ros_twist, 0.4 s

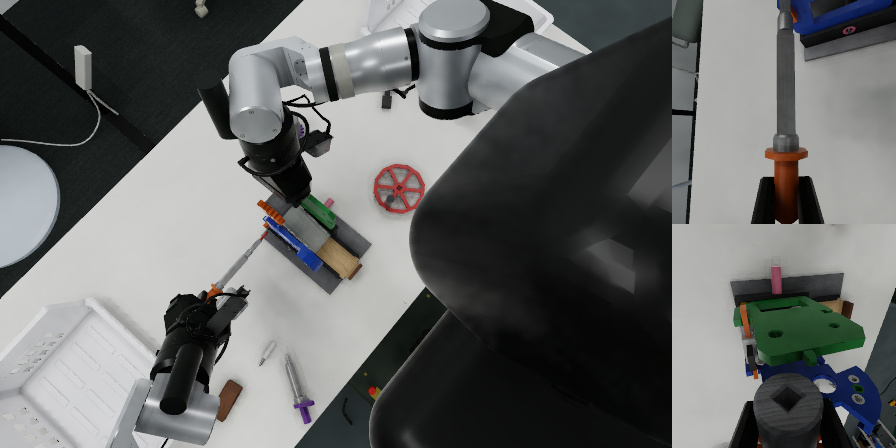R 372 1 214, -26 17 -95, -97 -3 26, 44. L 360 257 151, 47 -41 -78, -86 -2 -51, 16. Camera 170 86 932, 13 -14 -98, -75 -66 0

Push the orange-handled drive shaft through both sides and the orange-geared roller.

right_twist: {linear: {x: 0.000, y: 0.001, z: -0.013}, angular: {x: 0.00, y: 0.00, z: 0.00}}
right_gripper: {position: 0.000}
left_twist: {linear: {x: 0.000, y: 0.000, z: 0.000}, angular: {x: 0.00, y: 0.00, z: 0.00}}
left_gripper: {position: 0.000}
